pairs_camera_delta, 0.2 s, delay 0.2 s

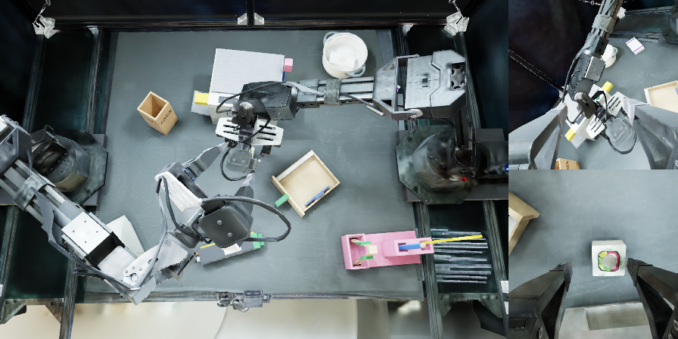R -11 -46 905, -1 46 89, -98 -20 9, 55. L -28 -9 551, 54 -66 52, 60 73 32, 58. Camera 906, 0 -25 -97

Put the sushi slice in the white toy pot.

R: position x=-8 y=-7 z=-11 rotation rx=+1.2 ry=-1.7 rz=+0.7 grip=+1 | L: position x=+0 y=+0 z=+0 rotation rx=+0.0 ry=-0.1 rz=+0.0 grip=+1
